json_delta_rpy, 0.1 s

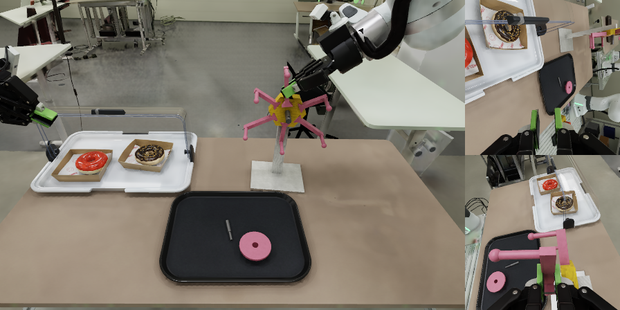R 540 -130 308, 2 78 -63, 98 -13 -14, 16. L 492 431 254, 3 -82 -58, -12 -57 81, 23. Camera -56 14 581, 79 -2 -62, -1 -100 2

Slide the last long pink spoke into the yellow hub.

{"right": {"position": {"x": 0.5, "y": -1.2, "z": 0.3}, "rotation": {"roll": 1.1, "pitch": 0.0, "yaw": 0.1}, "grip": 0.00}}
